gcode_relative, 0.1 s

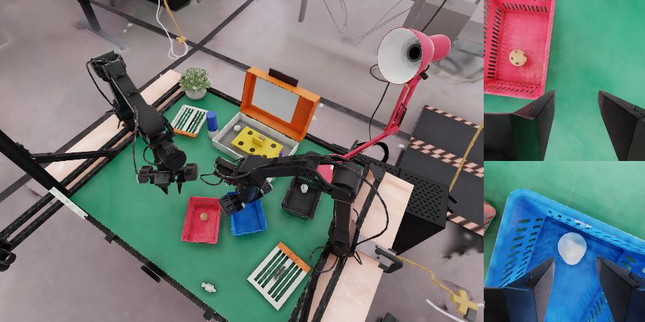R -44 -125 32, -1 9 -100, 92 -38 -4, 37. L -163 71 117, -28 -25 -93, -58 81 -4, 37. Camera -389 -344 914, 46 31 -83, 55 -83 0

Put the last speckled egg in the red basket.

T1 G91 G1 X0.0 Y0.0 Z0.0 A0.0 B0.0 C0.0 S37.3
T2 G91 G1 X0.0 Y0.0 Z0.0 A0.0 B0.0 C0.0 S37.6
